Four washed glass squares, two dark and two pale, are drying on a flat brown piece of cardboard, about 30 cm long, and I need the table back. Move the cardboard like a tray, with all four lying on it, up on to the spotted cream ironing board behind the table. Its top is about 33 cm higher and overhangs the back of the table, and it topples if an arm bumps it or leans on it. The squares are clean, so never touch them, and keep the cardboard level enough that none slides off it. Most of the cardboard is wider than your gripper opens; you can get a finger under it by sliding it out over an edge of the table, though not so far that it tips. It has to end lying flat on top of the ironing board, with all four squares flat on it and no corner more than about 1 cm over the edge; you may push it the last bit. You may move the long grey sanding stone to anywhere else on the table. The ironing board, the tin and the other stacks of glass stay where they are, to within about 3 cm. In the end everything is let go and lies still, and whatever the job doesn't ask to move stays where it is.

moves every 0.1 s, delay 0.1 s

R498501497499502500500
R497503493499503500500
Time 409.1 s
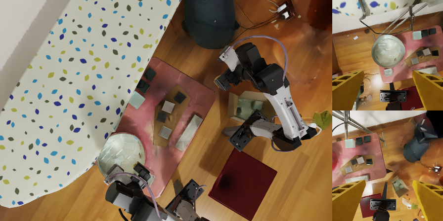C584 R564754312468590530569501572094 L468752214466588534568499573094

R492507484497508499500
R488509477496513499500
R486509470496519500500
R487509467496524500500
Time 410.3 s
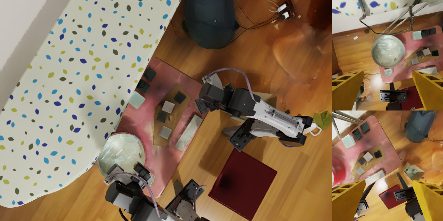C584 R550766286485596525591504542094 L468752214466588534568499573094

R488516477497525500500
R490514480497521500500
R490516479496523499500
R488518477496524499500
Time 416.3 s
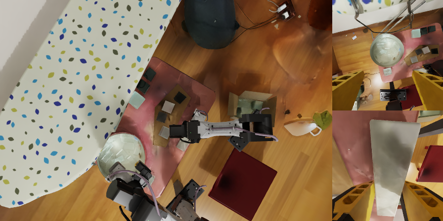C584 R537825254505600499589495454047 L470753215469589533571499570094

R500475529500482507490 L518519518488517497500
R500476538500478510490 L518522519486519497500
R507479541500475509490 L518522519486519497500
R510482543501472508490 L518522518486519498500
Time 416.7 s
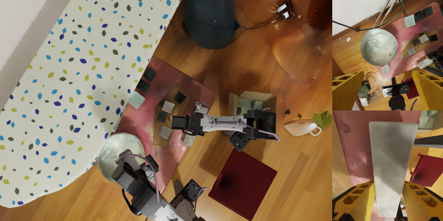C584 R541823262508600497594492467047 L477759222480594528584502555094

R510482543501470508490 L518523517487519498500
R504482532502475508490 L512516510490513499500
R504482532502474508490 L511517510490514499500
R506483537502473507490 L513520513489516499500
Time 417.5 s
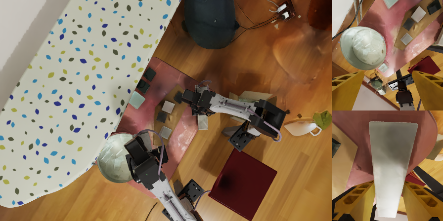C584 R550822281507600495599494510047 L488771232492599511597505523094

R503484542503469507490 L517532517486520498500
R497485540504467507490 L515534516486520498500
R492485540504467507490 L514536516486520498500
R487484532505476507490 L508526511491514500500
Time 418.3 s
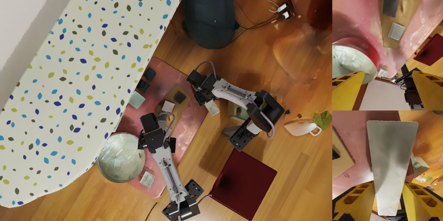C584 R554824296506600493584498555047 L497791241498599488599500488094

R479485527506481507490 L502536505492512501500
R478485527506481507490 L502536504492512502500
R482484523505486506490 L501526502494509501500
R482484523505488506490 L500521500496507502500
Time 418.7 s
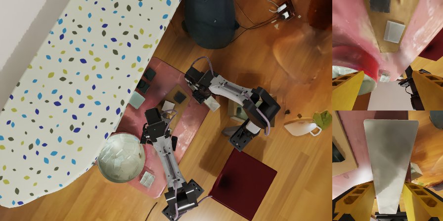C584 R552824299507600493573500569046 L499802242497598480597498477094

R482484522505490507490 L499519501497506502500
R482484522506491507490 L499520501497505502500
R484483521506492507490 L499519500496505501500
R484483520505493506490 L499516500497504501500
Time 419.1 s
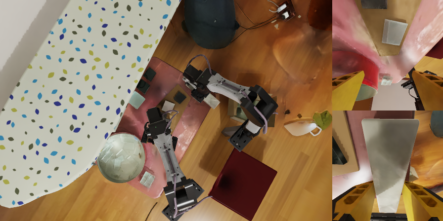C584 R551825301507600494566500576046 L499808242495597477596498473094

R484483520505494506490 L500514501498504501500
R484483519506496507490 L500510501498503502500
R486483518505497507490 L500510501498503501500
R486483518505497507490 L499510501498503501500
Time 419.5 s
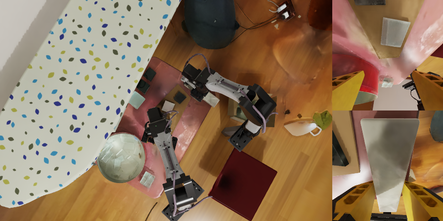C584 R550825302507600494561501579046 L499811242494597476596498471094

R486483518505496506490 L499512501498504501500
R485483518505497507490 L500511501498503501500
R485483518505497507490 L500508501498503501500
R486483517505498507490 L500506501
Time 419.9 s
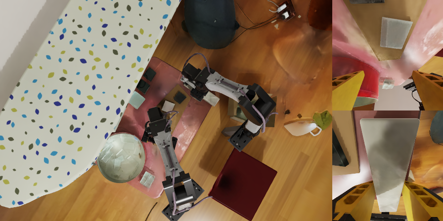C584 R550825302507600494559501581046 L499813242494597475595498469094

R486483516505499506490 L500505502
R486483516505500506490 L500504502
R488485514505500506490 L500504502
R494490509503500504490 L499504502
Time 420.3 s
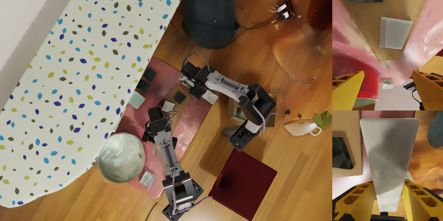C584 R547823305504600496558501582046 L499814242494596474595498468094

R498493503 L499503501
R497493502
R497494502
R497494501
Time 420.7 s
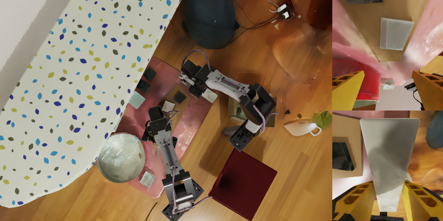C584 R547822306503600497557500582046 L498815242493596474594498467094

R498495501
R498495501
R499497500
hold
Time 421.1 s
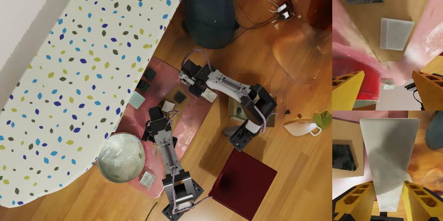C584 R546821307502600498557500582046 L498815242493596474594498467094

hold
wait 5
R501504499500501500505 L501502500
R501507499 L501503500
R501512498 L502507500
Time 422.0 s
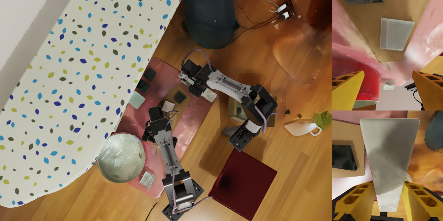C584 R546821307501600499557500582046 L498815242493596474594498467094

R502517497 L503510500
R505520495498500497500 L504514500
R508521493497501496500 L504516499
R509520493497501496514 L504516499
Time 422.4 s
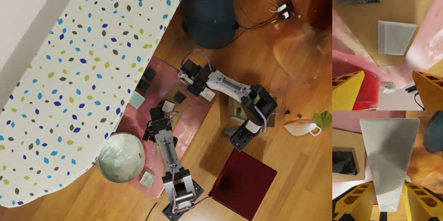C584 R544822309498600501557500582046 L499819242492596474594499466094

R509519492496501495500 L503515499
R510518492496501495513 L502513499
R510518491496501495505 L502511499
R510512491496501495500 L502508499
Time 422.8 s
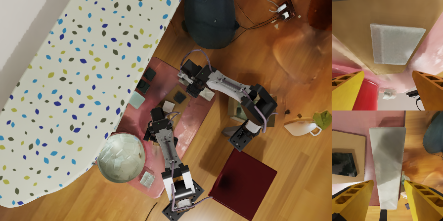C584 R544822309497600502557500582062 L500824242492596474594498465094

R511507491496501495500 L501506500
R510491492497500495500 L501504500
R507476493498500496500 L501504500
R500472499 L501504500
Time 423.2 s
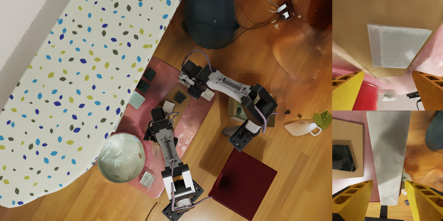C584 R547821306502600498557501582063 L500825242491596474594499466094

R494466497508494500500 L501504499500499500495
R496467487512488496500 L502505499500499500495
R498476487510488495500 L502504499500499499490
R499481489513487495500 L502504498499499499490
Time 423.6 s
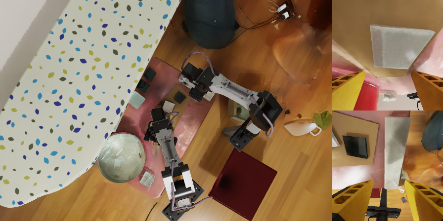C584 R546810302503600502551496586063 L499825242491596475594500466088

R502486488515485494500 L502503498499499499490
R504488481517481492500 L502502498499499499490
R509492478518480491500 L502501498499499499490
R512498480518480490500 L502498499499499499490
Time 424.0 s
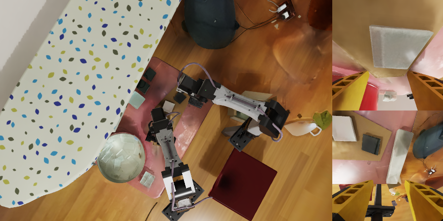C584 R544803296502598518536483592063 L499825242491596475594500466074

R512500481519480490500 L502495499499499499490
R510501483520480491496 L503495498499499499495
R508501484520479493500 L504494498500499499495
R508501485520480494500 L506494495500499499495
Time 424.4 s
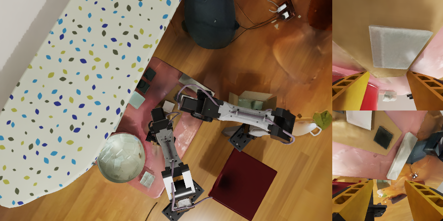C584 R545801287500594534514466593061 L499825242491596475594500466072

R508500485521480495500 L508493492500500499505
R507501485521480496500 L510493489
R507501485521480497500 L511493488
R506502486521480498500 L511493488500502499500
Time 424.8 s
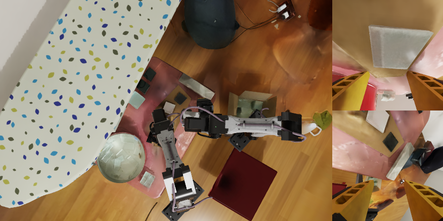C584 R545801280491588547495452588060 L500825241491596474594500466073

R506502486522480499500 L511493488
R506502486522480500495 L512493488501503499500
R505501486522481501495 L512493487501503499500
R504500486522481502500 L513493487501503498500
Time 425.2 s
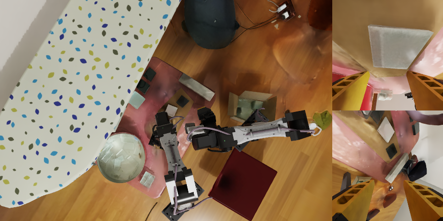C584 R546800271473577558476436573057 L503825237489596474593501464072

R504500486522482503500 L512493487501503498500
R504500485522482505500 L513493487501503498500
R504500485522482506500 L514493486501504498500
R504500484522482508500 L514493486501504498500
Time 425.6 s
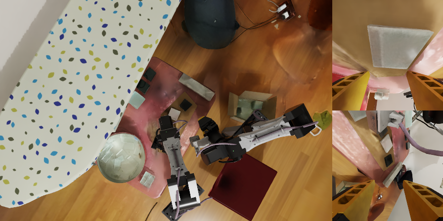C584 R545800263454565561466424555056 L506825233488596474592501462072

R503500484522483509500 L514494487501504498500
R503500483522483511495 L515495486501503497505
R503500483522484512495 L515494487502503497505
R504502481522485513495 L515495486502503497500
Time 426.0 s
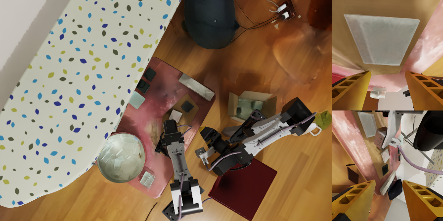C584 R545801253434549556466413536052 L509825228486596474591501458065

R500500500500500500500 L500500500500500500505
R500500500500500500500 L500500500500500500500
R498498498497500502500 L500499501500500500505
R497499492500498503500 L501499501500500499505
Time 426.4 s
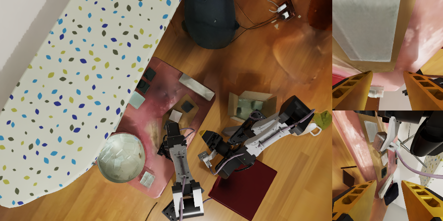C584 R545801251428544553469410531049 L510825226485595473590501456059

hold
L502499500500499498505
L502499500
L503499500
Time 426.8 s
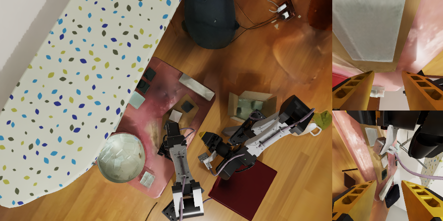C584 R545801250426544552469410532049 L509825226484595474590503456053

L503499501
L503499501
R500498501 L503499502
R500498501 L504499502
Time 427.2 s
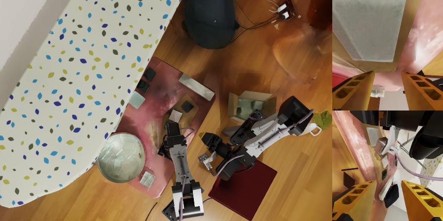C584 R545802249427543552469410530049 L509825226484595474590503456052

L504499502
L504499502
L503499502
L503500502
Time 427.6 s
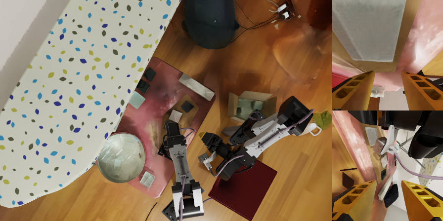C584 R545801249426542553470410530049 L510825226485595474590502456052

L502500501
hold
hold
R500500499501499501500 L501496501502500499514
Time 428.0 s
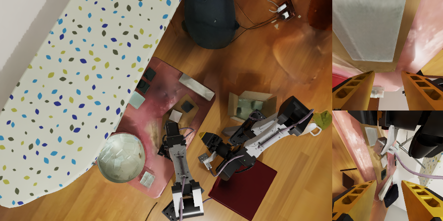C584 R545801250426542553470410530049 L510825226486595474590502457052

R500500497502498501500 L501492501503500498506
R501501493506495504500 L499484503507500497500
R502502489509493506500 L496477506510499497500
R505506488515492508500 L489476510514497498518
